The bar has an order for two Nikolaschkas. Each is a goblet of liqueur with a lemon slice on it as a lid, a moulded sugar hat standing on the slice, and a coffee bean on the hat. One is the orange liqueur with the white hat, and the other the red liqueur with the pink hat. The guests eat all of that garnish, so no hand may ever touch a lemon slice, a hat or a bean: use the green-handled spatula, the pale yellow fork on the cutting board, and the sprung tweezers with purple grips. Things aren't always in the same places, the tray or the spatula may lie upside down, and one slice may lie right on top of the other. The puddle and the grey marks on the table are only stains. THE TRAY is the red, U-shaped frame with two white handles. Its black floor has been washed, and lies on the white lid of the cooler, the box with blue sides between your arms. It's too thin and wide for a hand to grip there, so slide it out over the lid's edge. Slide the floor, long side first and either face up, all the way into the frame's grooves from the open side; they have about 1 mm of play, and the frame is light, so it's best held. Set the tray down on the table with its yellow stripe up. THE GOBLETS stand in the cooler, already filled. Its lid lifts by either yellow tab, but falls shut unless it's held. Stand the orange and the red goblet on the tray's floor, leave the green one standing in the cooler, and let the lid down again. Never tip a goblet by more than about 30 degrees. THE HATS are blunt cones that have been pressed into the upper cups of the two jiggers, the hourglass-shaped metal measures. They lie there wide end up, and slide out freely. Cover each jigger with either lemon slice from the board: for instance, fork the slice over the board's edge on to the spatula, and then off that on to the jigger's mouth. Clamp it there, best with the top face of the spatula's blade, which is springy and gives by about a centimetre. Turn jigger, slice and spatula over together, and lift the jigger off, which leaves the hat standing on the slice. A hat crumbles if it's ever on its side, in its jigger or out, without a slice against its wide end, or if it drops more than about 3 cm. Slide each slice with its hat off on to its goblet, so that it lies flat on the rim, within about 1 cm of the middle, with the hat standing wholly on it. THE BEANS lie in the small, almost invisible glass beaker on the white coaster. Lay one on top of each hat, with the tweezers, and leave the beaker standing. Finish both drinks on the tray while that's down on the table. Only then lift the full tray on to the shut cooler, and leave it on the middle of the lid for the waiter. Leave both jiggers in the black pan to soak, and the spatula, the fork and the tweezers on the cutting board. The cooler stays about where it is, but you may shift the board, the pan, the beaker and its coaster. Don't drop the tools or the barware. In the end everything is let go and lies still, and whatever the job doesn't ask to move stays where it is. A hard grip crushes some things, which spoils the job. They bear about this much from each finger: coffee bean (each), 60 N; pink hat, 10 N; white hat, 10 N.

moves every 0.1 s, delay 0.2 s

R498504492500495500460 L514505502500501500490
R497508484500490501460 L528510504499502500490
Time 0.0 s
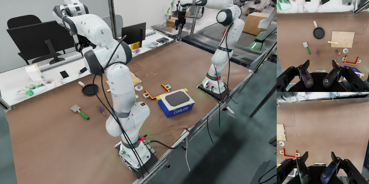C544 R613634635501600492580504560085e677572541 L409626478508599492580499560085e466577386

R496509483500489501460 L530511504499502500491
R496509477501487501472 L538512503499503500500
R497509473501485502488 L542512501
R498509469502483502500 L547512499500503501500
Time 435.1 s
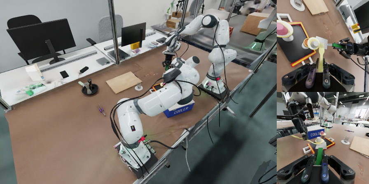C544 R578710555478538410403498523020e663595576 L594708530478581554510447584015e556625391

L489497484
L489496484
L489496484
L490496484
L490497484
L490497485
L490497485
L490497485
L490497485
L490497485
L489497486
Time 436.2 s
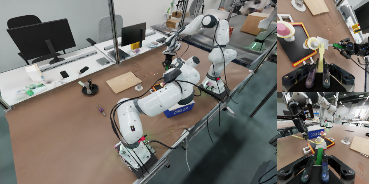C544 R578711555478537410403498523020e663595576 L594708529478581554510447584015e556623390

L488499488
L488502493
L488503497
L489503501
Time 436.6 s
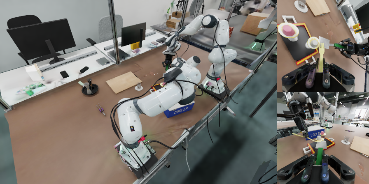C544 R578710555478537410403498523020e663595576 L594707525478582553509448585015e556621388

L489502502
L489502502
L489502502
L489502502
L489502502
L489502502
L491502502
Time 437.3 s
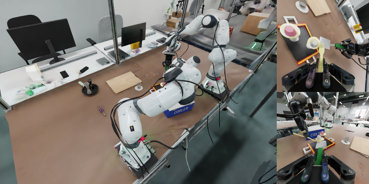C544 R578710555478537410403498523020e663595576 L594707525478582552509448585015e556620388

L494501501
L497500501
hold
hold
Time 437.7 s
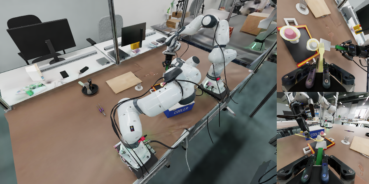C544 R578710555478537410403498523020e663595576 L592707525477582552509449585015e556620388

hold
R502501505 L500498503
R504501511 L501496506
R505501516 L502495508
R506500519 L503493510
R508490524 L504480509
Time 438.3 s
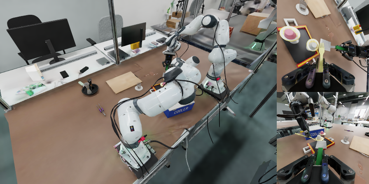C544 R578711557477538410403498524020e664595576 L591707525476582552509448585015e556620388

R510480527 L504468508
R497475521500500500490 L504471506
R484473514500503499490 L503480503
R475473506501504498490 L503490501
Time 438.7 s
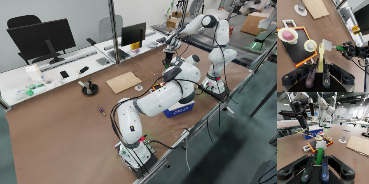C544 R577707564475537411403497526020e664595577 L591701528477581553509447584015e555618388

R467473497501506498490 L503498501
R462475493501507498490 L503501501
R459478492502508497490 L503501501
R469485493503506497490 L503501501
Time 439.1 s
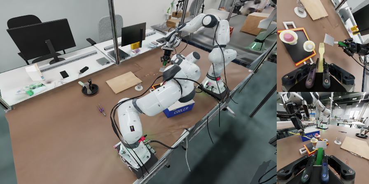C544 R568700565469536412405497532020e664594575 L591698527477582553509448585015e554617388

R467487494503506498490 L492497501498500502490
R464488495502508498490 L481492501497500503490
R458488495502509498490 L471487501497499504490
R468491496502507498490 L473488500497499503490
